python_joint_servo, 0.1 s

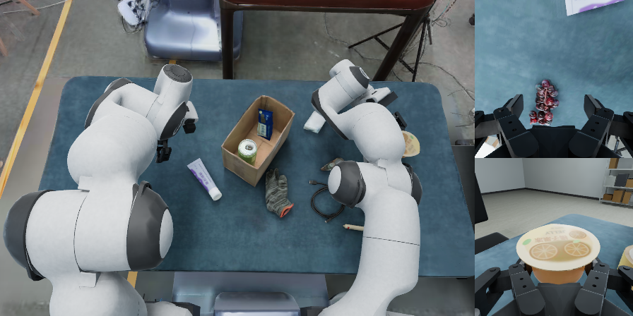R joints -7 77 11 -42 -58 58 92, 566 -480 87, -74 -62 -27, -65 76 4, 61. L joints 0 10 -1 -128 23 125 5, 497 302 143, -16 33 -93, -92 -40 2, 76. Camera 31 53 1126, 41 0 -91, 3 -100 2
right.servo_j([-0.128, 1.341, 0.193, -0.734, -1.017, 1.007, 1.601])
right.gripper.move(0.061)
left.servo_j([-0.006, 0.178, -0.016, -2.228, 0.410, 2.186, 0.080])
left.gripper.move(0.076)

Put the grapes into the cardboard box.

right.servo_j([-0.098, 1.398, 0.182, -0.595, -0.994, 0.914, 1.606])
right.gripper.move(0.021)
left.servo_j([-0.007, 0.233, 0.015, -2.234, 0.518, 2.211, 0.023])
